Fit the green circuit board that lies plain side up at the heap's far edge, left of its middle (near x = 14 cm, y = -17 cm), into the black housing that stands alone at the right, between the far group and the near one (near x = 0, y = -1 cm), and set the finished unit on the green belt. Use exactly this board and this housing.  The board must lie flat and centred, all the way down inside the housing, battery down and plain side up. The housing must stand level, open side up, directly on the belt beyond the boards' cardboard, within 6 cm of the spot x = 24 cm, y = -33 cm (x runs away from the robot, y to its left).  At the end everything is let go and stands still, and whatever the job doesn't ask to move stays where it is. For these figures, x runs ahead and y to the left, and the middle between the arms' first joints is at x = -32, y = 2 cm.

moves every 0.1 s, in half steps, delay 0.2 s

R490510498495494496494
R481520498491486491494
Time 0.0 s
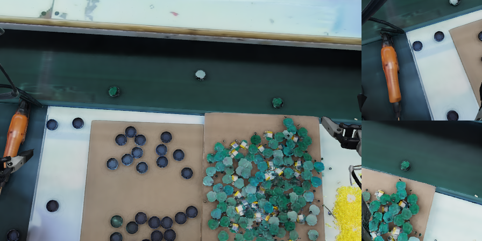C576 R586683301483557581598498522121e603661174 L411682286526559576594503466120e411668165

R469530497484478486486
R463536494481474483490
R459538494481472483484
R460538495481472483489
R461538498481472483483
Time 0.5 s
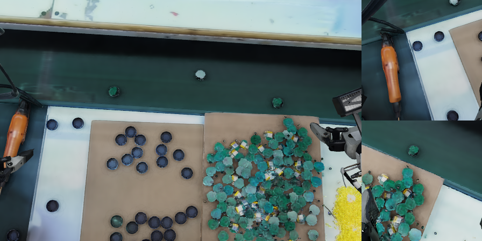C576 R579690300477567570592492538104e606658179 L411682286526559576594503466120e411668165

R461538498481472483489
R461536498481472483483
R459536499481472483489
R457536498481472483483
R457536498481472483489
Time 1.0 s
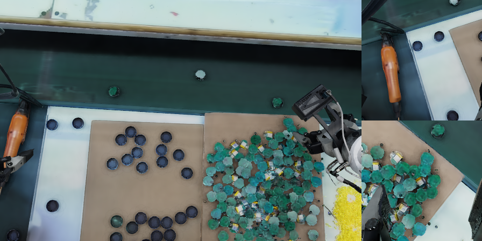C576 R569701298473582550578488561080e607657192 L411682286526559576594503466120e411668165

R457536498481472483483
R456536500481472483489
R456536500481472485483e484488565
R457536498481472485489e485482568
R468534499483474484483
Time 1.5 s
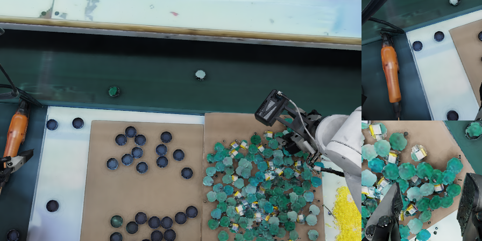C576 R558711296477593528558490581055e601659206 L411682286526559576594503466120e411668165

R467528500486478487489
R471522500490482489493e486484546
R482512501494490493500e503474532
R493508501494492493490
R496510500494492493490
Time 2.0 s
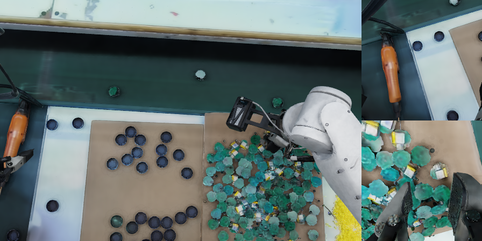C576 R550718295483598512541496591037e596657219 L411682286526559576594503466120e411668165

R487512499494492495493
R487510499495492496500e500474529
R488510501495492496500e506466531
R497508503496492494500
R495508502495494496500
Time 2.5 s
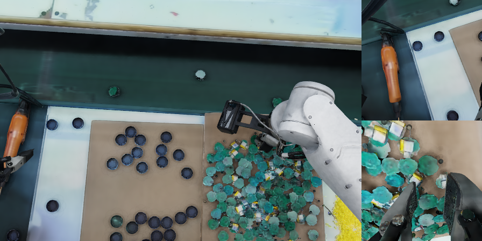C576 R547721295487599506534499594027e595653224 L411682286526559576594503466120e411668165

R492504499496496498500
Re501486512
Re505486509
R504500502
hold
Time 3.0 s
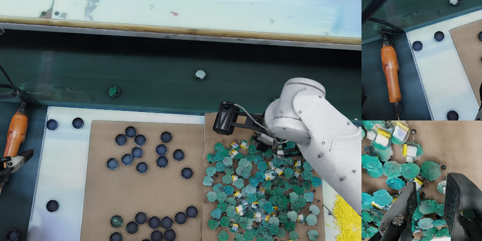C576 R546722295489599503531500595027e595650228 L411682286526559576594503466120e411668165

hold
R501500503503474499500
R502500501505448498500
R502500501508422497500
R502500501511404496500e529392548
R501498498511394496500e524322579
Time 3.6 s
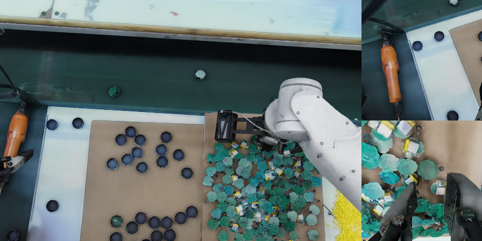C576 R546723295489599503505497600027e596647229 L411682286526559576594503466120e411668165

R521494498513378491500e508316578
R535496491513364486500e493336565
R539500482509350484500e479350556
R538500473506360483500e472370549
R546500466500372480500e469390539
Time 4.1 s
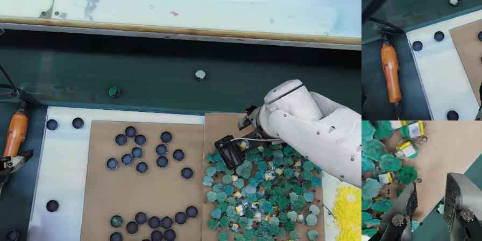C576 R541722299485598509444484581027e598627239 L411682286526559576594503466120e411668165

R550500468496412480500e478422525
R542498480496458485500e488458512
R515498496498490495500
hold
hold
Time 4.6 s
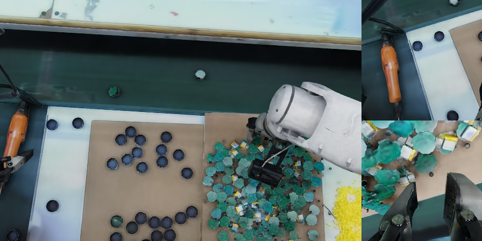C576 R546723295490599503406489533027e594612245 L411682286526559576594503466120e411668165

hold
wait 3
R503504499501494494500
R503510497499488488500
R502516496495482482500
R503518497496478480500
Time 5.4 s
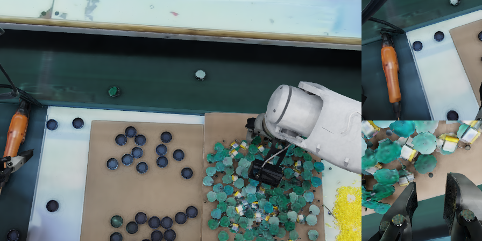C576 R546723295492600502405492529027e592611246 L411682286526559576594503466120e411668165

R503512499498484486500
R503512499499492493500e472492514
R502514501500496496500e477494512
R504514502500496496500
R504514502500498496500
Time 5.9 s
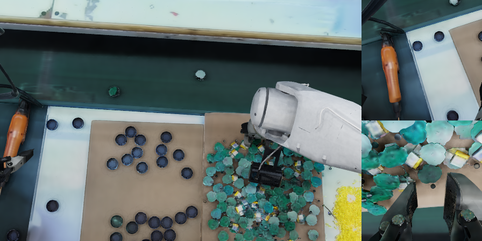C576 R546727294503600499401503517027e584610250 L411682286526559576594503466120e411668165

R503514499
R500510496
R502506496
R501504498
hold
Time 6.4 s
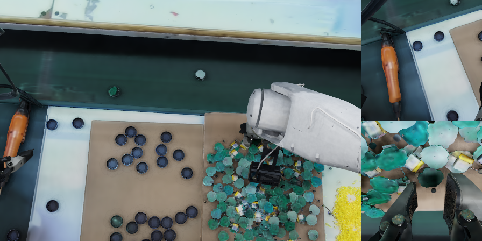C576 R546729295505600499401505516027e581611251 L411682286526559576594503466120e411668165

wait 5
R500504500
R501510498
R501510498
R498510499
R497506501
R498504499
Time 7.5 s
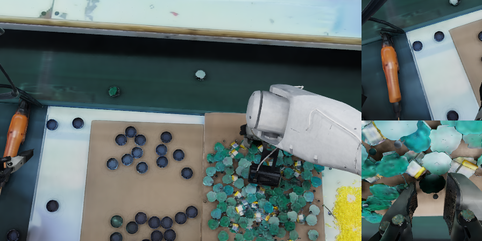C576 R547731294505600499401505516027e581612252 L411682286526559576594503466120e411668165

R500502500500498500485
R500500500500498500485e492494503
R500500500499500502490
R500500500499500502492
R500500500500500500492
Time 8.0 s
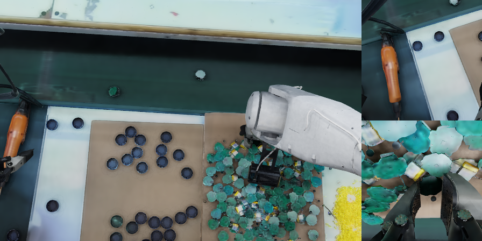C576 R547731294505600499401505516020e580612252 L411682286526559576594503466120e411668165

R498500499500500500492
hold
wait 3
R499486502
R498474505
R471474515501516503490
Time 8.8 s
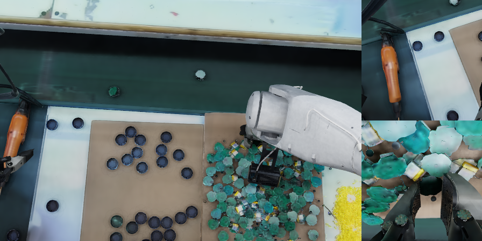C576 R546731294505600499401505515020e580612252 L411682286526559576594503466120e411668165

R447484520501532503490
R427494522503536503490
R425500516503536503490
R427502511502538505490e462520511
R430502505502538505490e460514511
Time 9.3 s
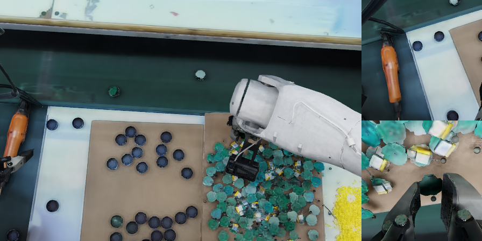C576 R535727298504600499408504539020e576614253 L411682286526559576594503466120e411668165

R442500498502536501490
R444500488501536503490
R445502471500536504490
R450502460498536504490e485500504
R457502445499538502490e484484506
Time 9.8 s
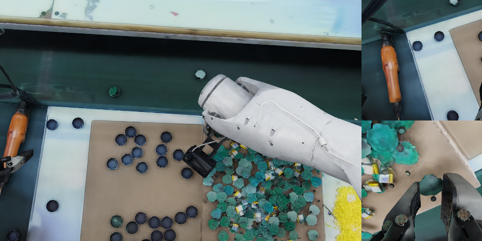C576 R521727297501600500425501566020e571619255 L411682286526559576594503466120e411668165

R467498446502536496490
R474498440500530500490
R478500446500526500490
R483500455500522500490
R489498475500512500490
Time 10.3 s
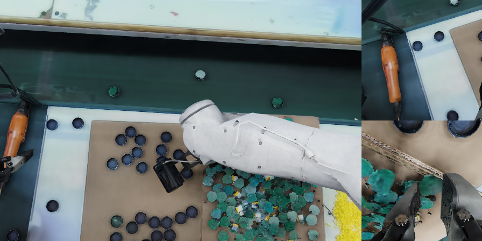C576 R512728284500600500449500586020e569619255 L411682286526559576594503466120e411668165

R490500478497510501490
R491500481500512500490
R490500478500510500490
R491500481499508502490
R491500485499508502490
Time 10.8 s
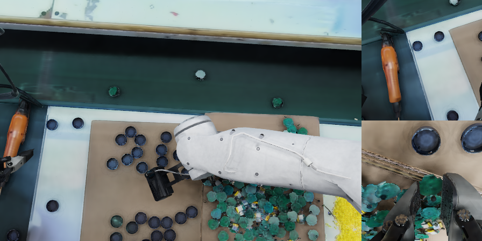C576 R509728277500600500461500592020e569620255 L411682286526559576594503466120e411668165

R495500487500508500490
R495500487500508500490
R493500486500508500490
R494500489
R496500494
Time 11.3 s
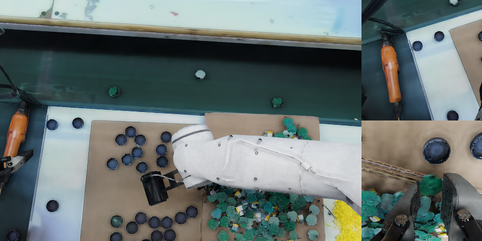C576 R508728273500600500467500595020e569621255 L411682286526559576594503466120e411668165

hold
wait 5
R497502503
R492504503
R487508505
R484510506
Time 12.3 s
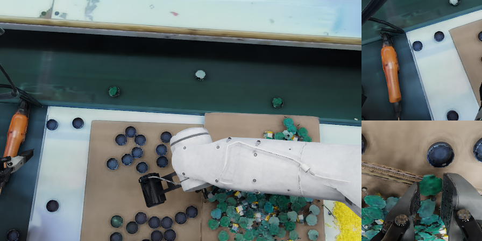C576 R507728272500600500469500595020e569621255 L411682286526559576594503466120e411668165

R486510507
R489508504
R493510501
R493512501
R496514500
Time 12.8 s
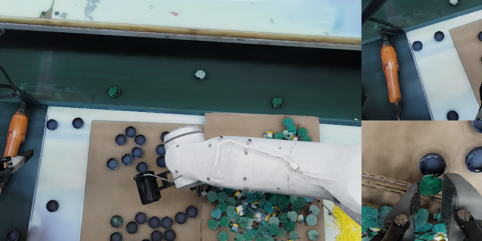C576 R504730274500600500469500595020e566623255 L411682286526559576594503466120e411668165

R497510501
R500506500
hold
hold
hold
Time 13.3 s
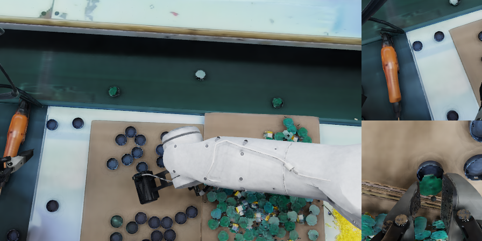C576 R503732274500600500469500595020e565625255 L411682286526559576594503466120e411668165

R500506500
R500512500
R501514498
R501512498
R500508500
R500508500
R500506500
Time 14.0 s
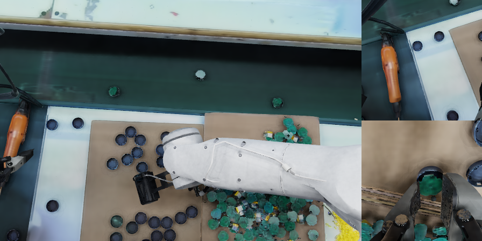C576 R503735274500600500469500595020e564626255 L411682286526559576594503466120e411668165

hold
hold
hold
hold
R500498500500500500514
R500498500500500500507
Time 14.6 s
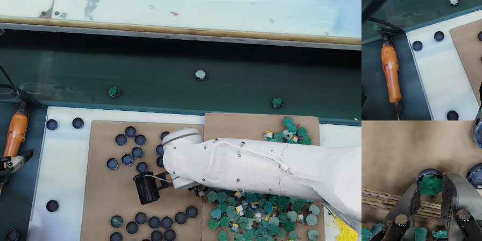C576 R503736274500600500469500595020e564627255 L411682286526559576594503466120e411668165

R500494500499500508512
R501492498495500515506
R504492502495502511515
R501494507498502504511
R498496505502500501507
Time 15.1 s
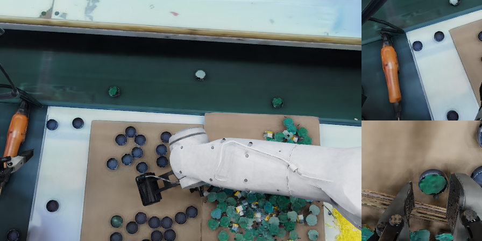C576 R503735273494600497469501595037e567626254 L411682286526559576594503466120e411668165

R498496504
R499496502
R498496504
R498502504498502504500
R497508501499502508500
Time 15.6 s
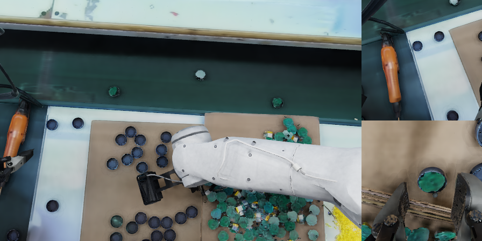C576 R503735273493600498468500595043e568626254 L411682286526559576594503466120e411668165

R499512502498500510500
R502514496496500509500
R503510497
R503506497
R501502498500500500475
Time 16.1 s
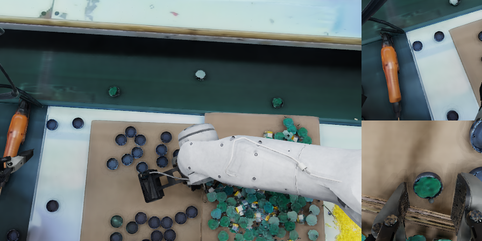C576 R502736274487599496469500595043e569627253 L411682286526559576594503466120e411668165

R501502498500500500475
R501502498500500500483
R501502498500500500491
R500500500500500500491
R500500500500500500491
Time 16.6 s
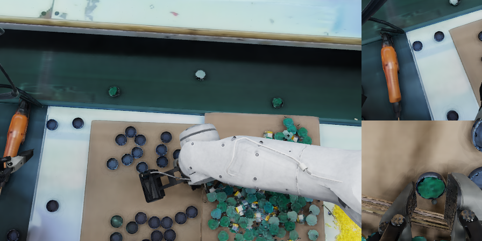C576 R502737274487599496469500595028e570627253 L411682286526559576594503466120e411668165

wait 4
R500484500500506500490
R500466500500512500490
R506448516499522502490
R513438534501532503490
R527460556502532501490
R534482566502528501490
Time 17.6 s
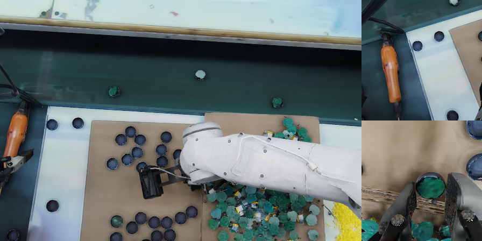C576 R504729275486599497484501599028e573625253 L411682286526559576594503466120e411668165

R537496565503526499490
R538496561502526501490e517512492
R542496563500528500490e518516490
R541498556500526500490
R541498549500526500490
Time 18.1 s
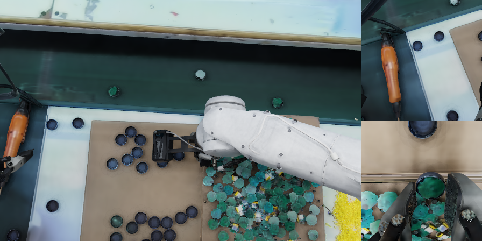C576 R512727289485599501505500600028e578624251 L411682286526559576594503466120e411668165

R550498549500530500490
R548500544502526501490
R551498538502526501490
R556498536500528500490
R553498533500524500490
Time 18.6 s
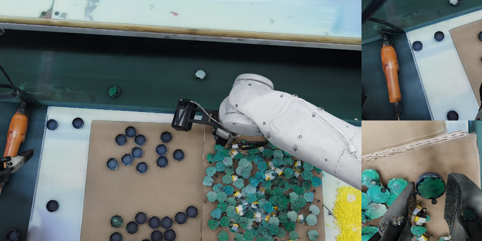C576 R523727300485599504527500596028e581626250 L411682286526559576594503466120e411668165

R555498529500526500490
R559498529502530501490
R558498526502526501490e524512485
R559498524500524500490e523514484
R563500526499528502490
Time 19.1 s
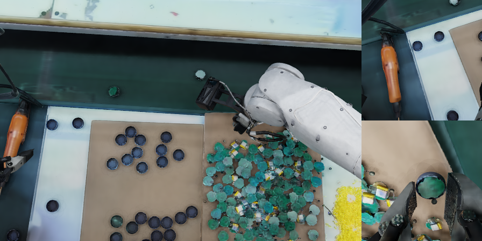C576 R537727307486599508549500587028e586626247 L411682286526559576594503466120e411668165

R557498525500526500490
R557500524500526500490
R561500525502530501490
R557502524502526501490
R556504521500526500490
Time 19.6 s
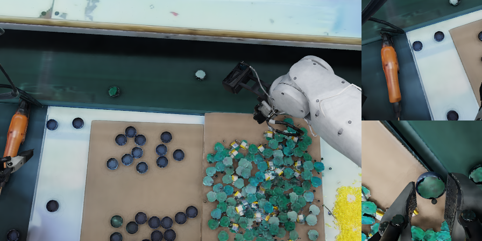C576 R551727313488599511567500574028e590628244 L411682286526559576594503466120e411668165

R560506523500530500490
R553504519502524501490
R556506517502524501490
R562508519502530501490
R553508515500526500490
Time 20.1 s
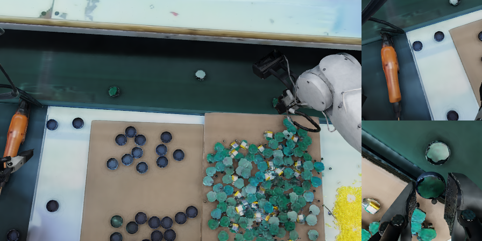C576 R566729317490599514582500557028e592630243 L411682286526559576594503466120e411668165

R546512514500524500490e495522496
R544516513500524500490e490524498
R543518511499524502490
R529520509499516502490
R516522507502510501490
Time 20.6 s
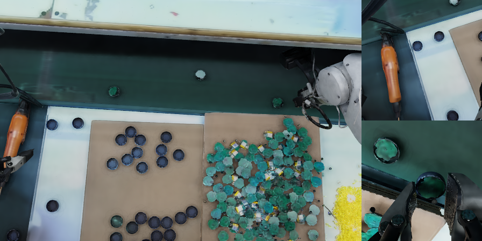C576 R579732321494599516593500537028e591634242 L411682286526559576594503466120e411668165

R506522505502508501490
R505518504500506500490
R505514504500504500490
R502512505501504503490
R501506503
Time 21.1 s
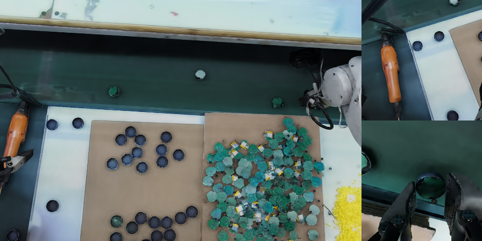C576 R584737322496598517596499529028e587637243 L411682286526559576594503466120e411668165

R498506504
R496510505
R495512502
R495506502
R495502502
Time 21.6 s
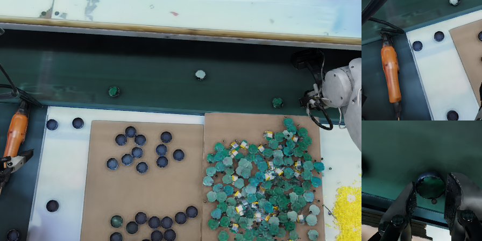C576 R585740322495598517596500528028e585639243 L411682286526559576594503466120e411668165

R496502500
R494502499
R496502500
R496502500
R494502499
R494502499
R496502500
R496502500
R496502498
R495502498
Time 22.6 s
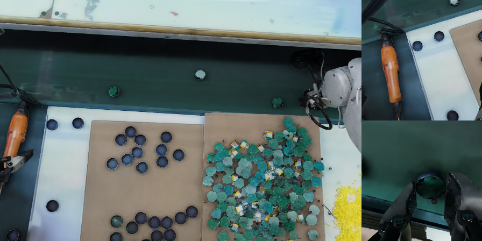C576 R585740323495598517596500528028e584639244 L411682286526559576594503466120e411668165

R494502499
R494502499
R496502498
R496502498
R496502498
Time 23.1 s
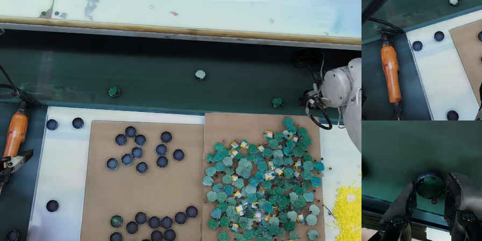C576 R585740323495598518596500528028e584639244 L411682286526559576594503466120e411668165

R496502498498500499516
R496502498498500499516
R498500499500500500512
R505496502
R505496504
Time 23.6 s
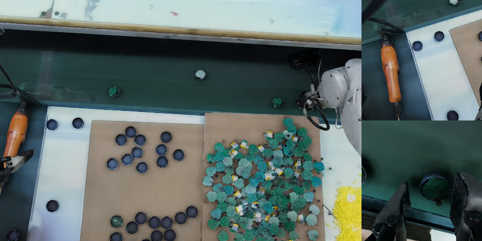C576 R583741322495598517596500528042e583639244 L411682286526559576594503466120e411668165

R503496503
R501498503
R499492502
R501486503
R500472500502500501500
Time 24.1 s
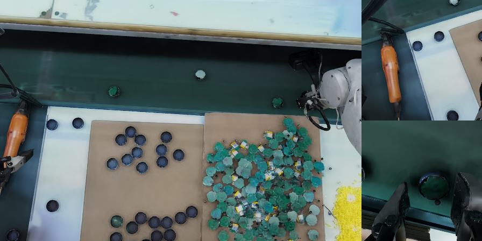C576 R584740322495598517596500528043e584639243 L411682286526559576594503466120e411668165

R502460496504500502500
R501450494510500502500
R500444491514500504500
R496464494507498503500
R498484499
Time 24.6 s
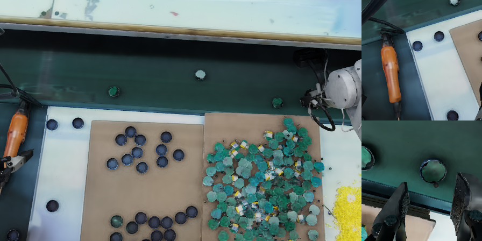C576 R584732321494598521596500527043e593634240 L411682286526559576594503466120e411668165

R497496501
hold
hold
hold
hold
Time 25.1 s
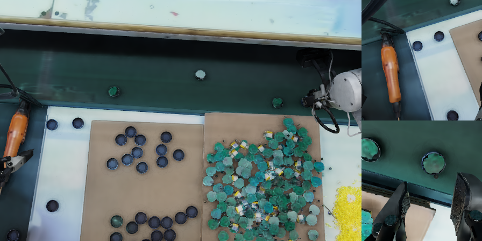C576 R584729320493597523596500528043e598632237 L411682286526559576594503466120e411668165

hold
hold
hold
hold
hold
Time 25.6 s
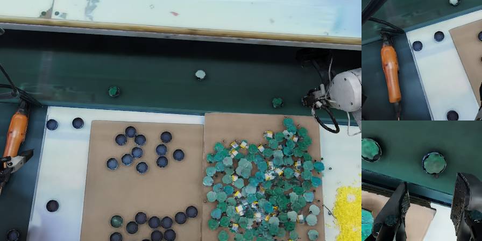C576 R584729321493597523596500528043e598632237 L411682286526559576594503466120e411668165

hold
hold
hold
hold
hold
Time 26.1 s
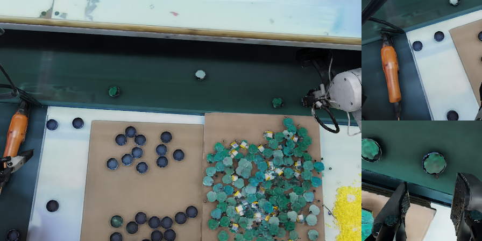C576 R584729321493597523596500528043e598632237 L411682286526559576594503466120e411668165

done
